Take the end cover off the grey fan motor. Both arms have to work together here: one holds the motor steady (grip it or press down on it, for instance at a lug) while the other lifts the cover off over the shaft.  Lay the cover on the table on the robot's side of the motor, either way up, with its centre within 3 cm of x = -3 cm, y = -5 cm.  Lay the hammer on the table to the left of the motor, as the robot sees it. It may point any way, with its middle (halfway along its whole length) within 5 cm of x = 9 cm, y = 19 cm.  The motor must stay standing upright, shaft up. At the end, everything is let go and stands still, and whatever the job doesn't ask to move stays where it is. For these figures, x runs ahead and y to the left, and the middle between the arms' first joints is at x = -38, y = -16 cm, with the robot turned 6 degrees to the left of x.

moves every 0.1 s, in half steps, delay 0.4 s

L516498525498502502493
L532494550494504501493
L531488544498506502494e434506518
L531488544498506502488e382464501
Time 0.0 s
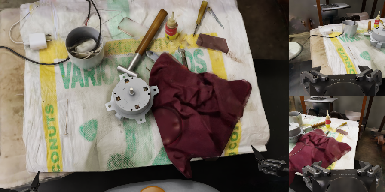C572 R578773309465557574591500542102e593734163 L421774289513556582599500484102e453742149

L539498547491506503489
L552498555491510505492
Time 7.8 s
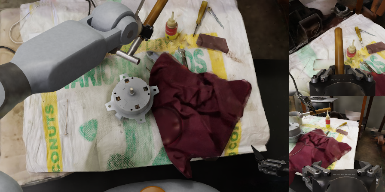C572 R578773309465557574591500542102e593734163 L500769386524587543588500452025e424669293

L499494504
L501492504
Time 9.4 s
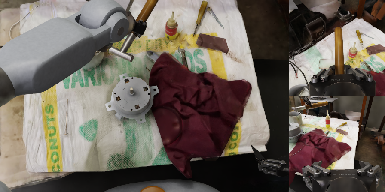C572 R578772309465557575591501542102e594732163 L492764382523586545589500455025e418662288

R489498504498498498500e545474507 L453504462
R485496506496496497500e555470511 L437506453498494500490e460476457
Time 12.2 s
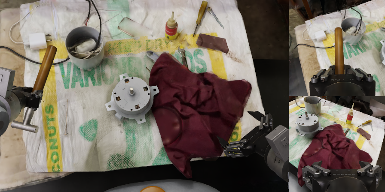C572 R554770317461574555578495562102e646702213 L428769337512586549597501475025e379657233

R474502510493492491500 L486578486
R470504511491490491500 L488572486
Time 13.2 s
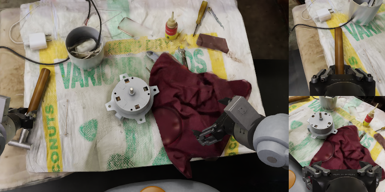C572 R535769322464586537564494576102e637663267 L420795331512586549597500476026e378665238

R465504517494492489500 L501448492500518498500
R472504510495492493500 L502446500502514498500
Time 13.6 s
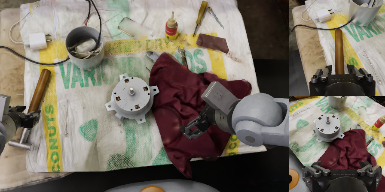C572 R527769325468590528558495581102e622650281 L420793331514586548596500473043e377665236

R460502522494490487500 L555466497505534497490
R460502520492490487500 L567484501507534497490
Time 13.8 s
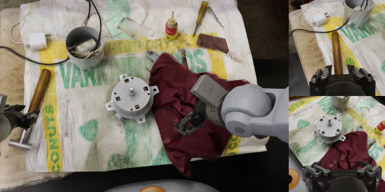C572 R523768326468591526555495584102e617647285 L420787331517586549595500468043e377664231

R457502517492490489500e404464529 L576498494503534496485
R455504517493490491500e397460524 L574504494503534496490
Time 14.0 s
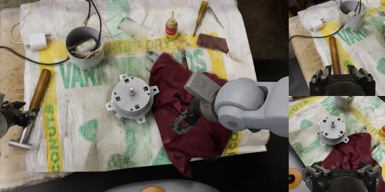C572 R519768327470593521551497586102e610643288 L424782330524585547590498457043e376664229

R475506516497494491500 L547504497502522498494e504504523
R477508517497494491500 L545506495500520498491e502510523
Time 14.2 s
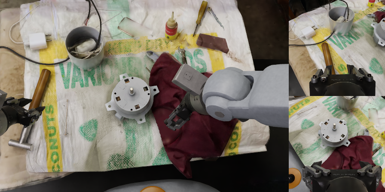C572 R516768328473595517548498588102e601639292 L431779331531583547585499447036e377663230

R470512511493492491500e417482515 L563504496503528496492
R470512509495494495500e420478507 L547504497502520498494
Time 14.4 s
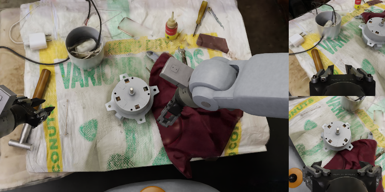C572 R511768329475596513544499590102e593636294 L439779331538582544577498436028e378662233

R475516516 L545506495500520498491
R471520516 L559504495503528496492
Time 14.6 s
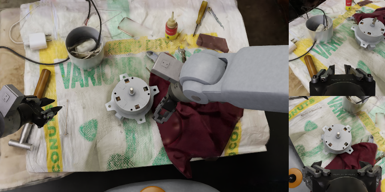C572 R509768331477597512542499591102e586633295 L443779331541581542573498432025e378662236

R472518508 L547504497502522498494
R479518505 L539506496500518498493e506512525
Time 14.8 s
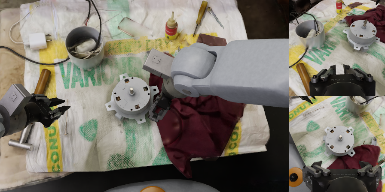C572 R505768332478597508539501592102e580632296 L449779331545580539567499425020e379662239

R483518505e466506509 L541506496500520498495e506514525
R481520503e464506508 L543504499502518498500
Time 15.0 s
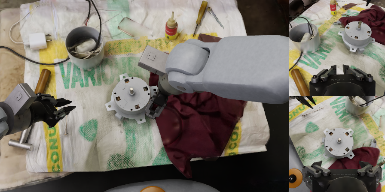C572 R503769333478597509539500592102e576632297 L455779331550579536559499419014e381661243

R487518504 L533504499502514498500
R491516503 L527504496500512498494
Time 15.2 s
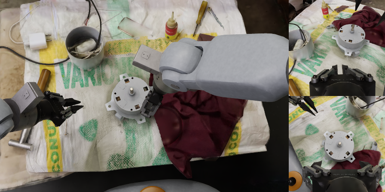C572 R501770334478597509539500592102e574633298 L458779330553578533554499416011e382662246

R492514499 L521504497500510500494
R492514497 L517504497500508500500
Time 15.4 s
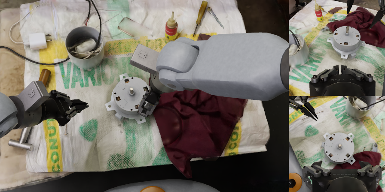C572 R500771335478597509539500592102e572633298 L463779331556577530548500412006e382663248

R492512499 L515504496500506500500
R492512501 L512506498500506500500
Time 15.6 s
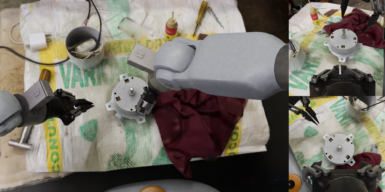C572 R499771336479597509539500592102e571633299 L466779330558577528544500410002e383663251

R492512499 L512504498500506500500
R492512497 L511504498498506500500
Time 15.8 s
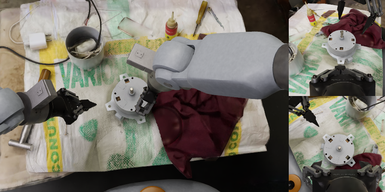C572 R499772335479597509539500592102e570633299 L467779330559577527542500409000e384662252

R492510499 L511504496
R492510499 L506504499e500508502
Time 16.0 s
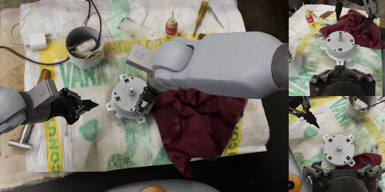C572 R498772336479597509539500592102e570634299 L469779330559576526540500408000e385662253

R494510497 L503506496
R495510495 L501504496
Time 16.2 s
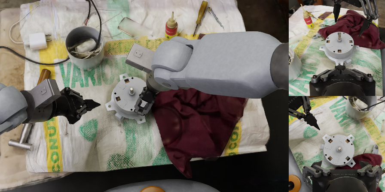C572 R498772336479597508539501592102e570634299 L470779330560576524538500407000e385662254

R494508497 L499504496
R494508497 L499504496
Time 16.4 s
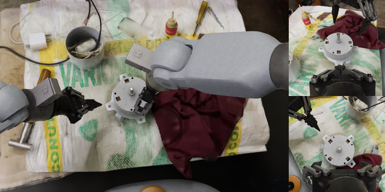C572 R498772336479597509539500592102e569634300 L471779330560576524537500407000e385663255

R498506498 L499504496
L500504498
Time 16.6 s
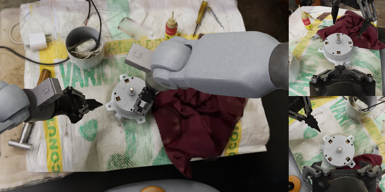C572 R498772336479597509539500592102e569634300 L471779330560576524537500407000e385663255

hold
hold
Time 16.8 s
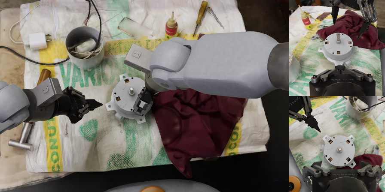C572 R497773336479597509539500592102e569634300 L471779330560576524537500407000e385663254

hold
hold
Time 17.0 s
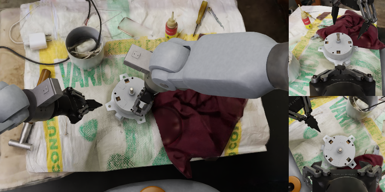C572 R497773336479597509539500592102e568635300 L471779330560576524537500407000e385663254

R496522501 L513516506
R493542503 L524532512500502500500
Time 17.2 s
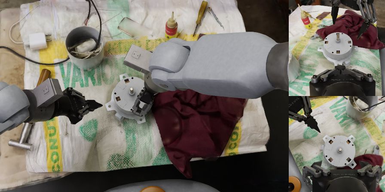C572 R497773336479597509539500592102e568635300 L471779330560576524537500407000e385664255

R493554503 L529538511
R493554505 L524536512
R489540506e500544524 L513530506
R487524508e505538521 L504524501
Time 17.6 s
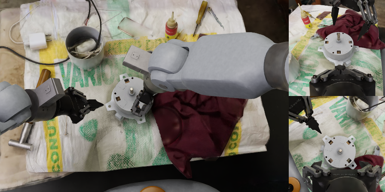C572 R496777336479597509539500592102e567637302 L473782331560576523537500407000e387665258

R478510509 L498522500e496520501
R478504511 L498522498e494522499
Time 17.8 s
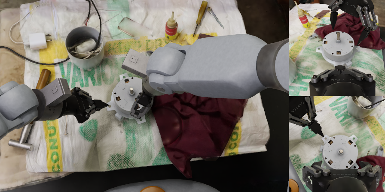C572 R495782336479597509539500592102e565641304 L475786332560576523537500407000e388666262

R487502506 L498512500
R493500503 L495512495
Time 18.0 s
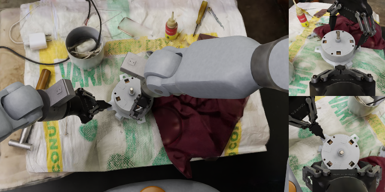C572 R494785337479597509539500592102e565644306 L476788332560576523537499407000e389668263

R496498501500500500460 L493512495
R498498502500500500460 L493512495
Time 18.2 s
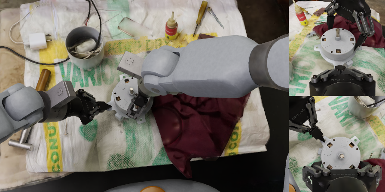C572 R492786338479597509539500592102e564646307 L477789333561576523536500407000e389669263

R498498502500500500460 L493512495
L493512495
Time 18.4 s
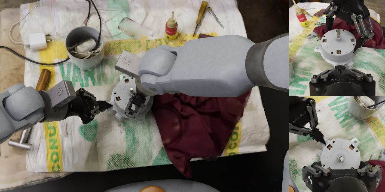C572 R492786338479597509540500592102e564646307 L477789333561576524536500407000e388670263

L491512494
R498496502 L491512494
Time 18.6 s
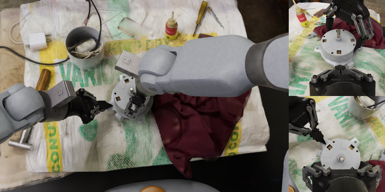C572 R492786338479597509540500592102e564646307 L477789333561576524536500407000e388670263

R498494502 L493512493
R498492502e512504502 L493512493
R498490502e514504502 L491512494
R498488500 L491512494
R498486502 L491512494
R498482500 L491512494
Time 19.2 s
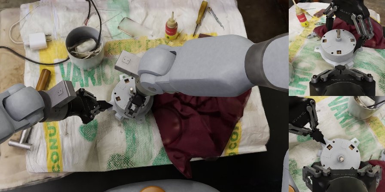C572 R492786338480598509539500592102e564647307 L477789333561576524536500407000e388670263

R500478500 L491512494
R504466499 L491512494
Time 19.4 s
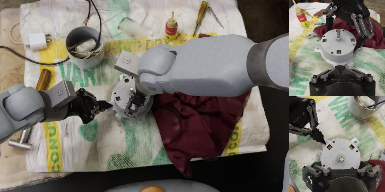C572 R492785338480598508540500592102e565647307 L477789333561576524536500407000e388670263

R505452497 L491512494
R502434500 L491512494
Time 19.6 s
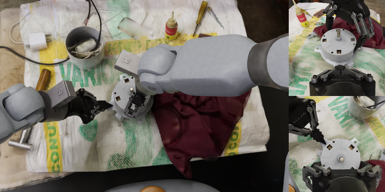C572 R492784338479597509540500592102e565646307 L477789333561576524536500407000e388670263

R502434500 L491512494
R502446502 L491512494
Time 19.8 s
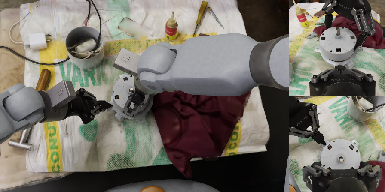C572 R492782338480598508539500592102e566644306 L477789333561576524536500407000e388670263

R502456502e496462475 L491512494
R504464499e490462476 L491512494
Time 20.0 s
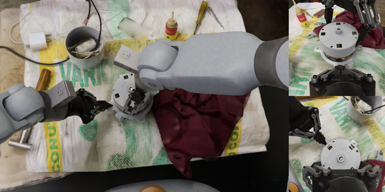C572 R492776337480598508539501592102e568641304 L477789333561576524536500407000e388670263

R508468503 L491512494
R508482501 L491512494
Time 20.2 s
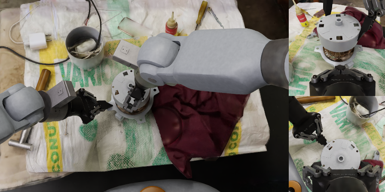C572 R492770338479597509539500592102e568637302 L477789333561576524536500407000e388670263

R506490499 L489504494
R504494499e489486490 L487498494
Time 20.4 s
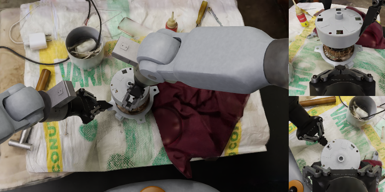C572 R491766338479597508539501592102e568634300 L477789333561576524536500407000e388670263

R504494499e487484490 L486494496
R506496501 L492490499
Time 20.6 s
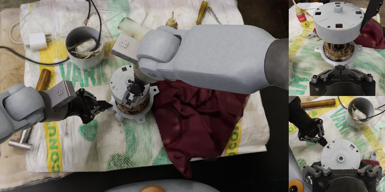C572 R491764338479597509539500592102e568632298 L477789333561576524536500407000e388670263

R506496501 L494488501
R504496499 L494488501
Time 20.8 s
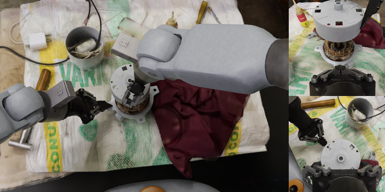C572 R491763338479597508539501592102e567631297 L476789332560576523536500407000e388670263

R504496499 L494488501
R506498499 L496492501
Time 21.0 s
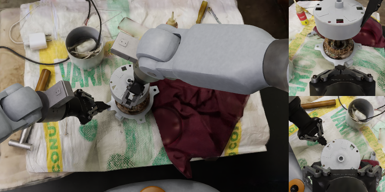C572 R491763338479597509539500592102e566630297 L475789332560576523536499407000e388669262

R506500499 L496496499
R506500499e493492495
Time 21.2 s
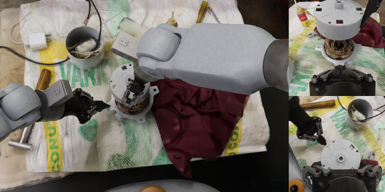C572 R491762338479597509539500592102e566630297 L475788332560576523536499407000e388669261

R506500499e493492495
R506500501
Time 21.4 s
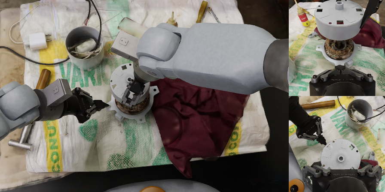C572 R491762338479597509539500592102e566630296 L474787333560576523536500407000e387668261

hold
hold
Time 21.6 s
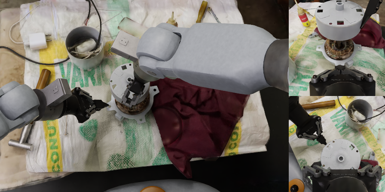C572 R491762338479597509539500592102e566629296 L474787332560576523536499407000e387668261

R498502486500504500490 L473490494502492500514
R492502472500508500490 L445480489502484498507
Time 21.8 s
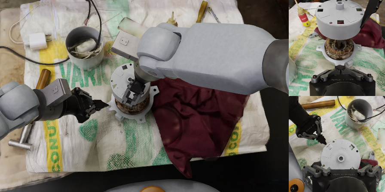C572 R492762338479597509539500592102e565629296 L474787332560576523536499407000e387668261

R489504466500506500490 L439476486502480498505
R483504455500510500490 L442476483502480498500
R479504444500516500490 L443474479502480498500e461522405
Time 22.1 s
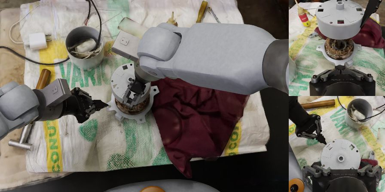C572 R492762337479597509541500591102e565628295 L472786332560576525538500408002e385668257

R476504433500514500490e496500501 L437476478500480498505e462532395
R485502457500508498490e513512510 L465480488503488496505
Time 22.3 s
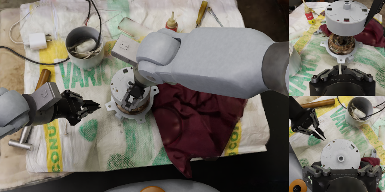C572 R491763334480597509544500590102e564628295 L465784331558576530545500411006e382668250

R482510450500512502490 L467480489503484496522
R477516442500520502490 L457480479502478498519
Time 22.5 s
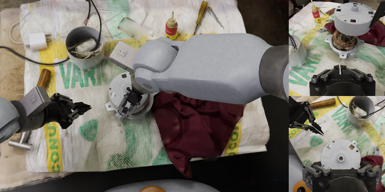C572 R489763329480597511550501587102e563627294 L459782328556576534551501414005e378670241

R479520428498518498490e491524519 L452482472502476498513
R482530438500512498490e500546536 L456480469503474496526
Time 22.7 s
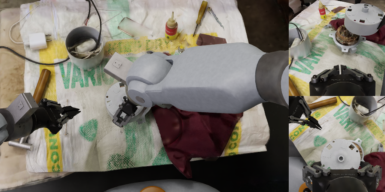C572 R488763324482598512553500585102e563627294 L454780327555575537556500417008e375672233

R478546438497510504490 L455480466505472497523
R483548443498508502490 L463482468505476497517
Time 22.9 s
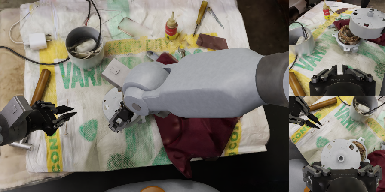C572 R486765319481597513560501580102e562628295 L449778325551575542562501422024e374675224

R492556460e493570543 L467482468503476496527
R496568475e508592554 L461480467503474496524
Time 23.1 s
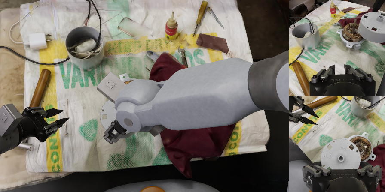C572 R484767314483597516564499577102e561631298 L444777321548574547569501428032e373681212

R496574473 L461480467505474497516
R495574481 L457480465505474497525e539520409
